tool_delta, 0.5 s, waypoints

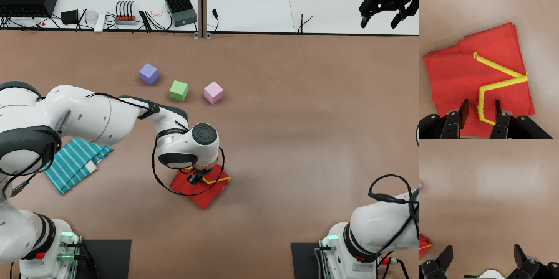R 500 647 682, -4 100 -8, 100 4 4, 89. L -8 1087 372, -1 100 1, 69 0 73, 42. Camera 1145, 1 90 44, 100 -2 0

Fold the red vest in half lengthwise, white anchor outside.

L497498521499499500501
